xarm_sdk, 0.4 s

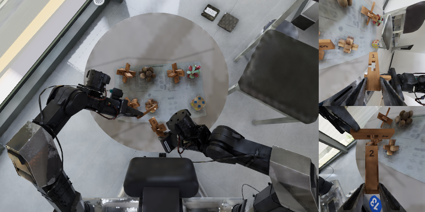R 278 -3 566, 5 56 -83, 54 -71 -45, 25. L 356 87 598, -20 -84 -51, 9 -53 84, 25. Camera 302 0 1161, 15 2 -99, 0 -100 -2
right.set_servo_cartesian([277.7, -2.5, 565.6, -151.5, -19.6, 26.9])
right.set_gripper_position(223)
left.set_servo_cartesian([356.1, 87.2, 597.5, 121.2, 10.5, -7.3])
left.set_gripper_position(221)

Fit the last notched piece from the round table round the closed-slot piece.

right.set_servo_cartesian([277.9, -2.6, 565.6, -151.6, -19.6, 27.0])
right.set_gripper_position(0)
left.set_servo_cartesian([349.7, 82.7, 600.8, 120.9, 10.3, -7.8])
left.set_gripper_position(3)
